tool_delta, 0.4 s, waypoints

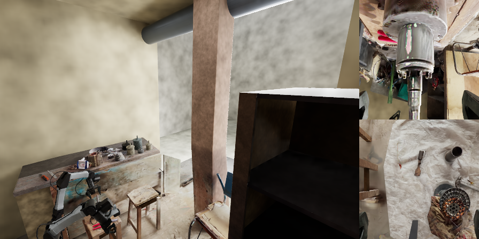R -466 965 959, 33 89 31, 67 1 -75, 98. L -835 1103 1457, 55 64 -54, 69 2 73, 86. Camera 1274, 0 22 98, 100 0 0

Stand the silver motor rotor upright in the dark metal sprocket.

R500500500 L497499496499500500501
